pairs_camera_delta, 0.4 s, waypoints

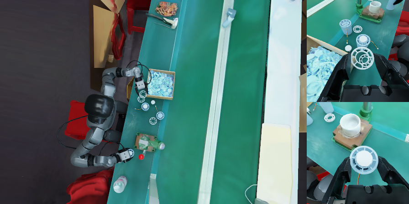R -156 344 1325, 66 -12 74, 36 92 -18, 53. L -72 -56 1376, 25 87 43, -95 31 -7, 52. Camera 1432, 0 -21 -98

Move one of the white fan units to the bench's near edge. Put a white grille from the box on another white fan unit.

R: position x=-5 y=-101 z=+18 rotation rx=+0.0 ry=-6.0 rz=-34.4 grip=-11 | L: position x=+3 y=+14 z=-5 rotation rx=-1.8 ry=+2.1 rz=+9.0 grip=-11
